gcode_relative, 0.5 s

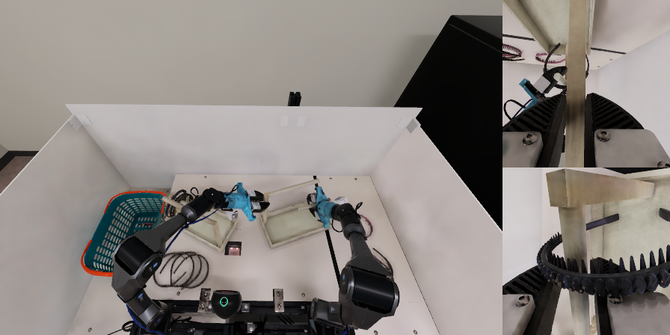R 393 -302 126, 62 20 -76, -72 -23 -65, 28. L 360 -95 198, 29 -81 -51, 94 33 0, 17. Camera -61 -38 923, 64 0 -77, 1 -100 1

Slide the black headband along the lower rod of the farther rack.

T1 G91 G1 X5.4 Y-16.5 Z-0.1 A0.0 B0.0 C0.0 S26.8
T2 G91 G1 X0.0 Y0.0 Z0.0 A0.0 B0.0 C0.0 S0.0
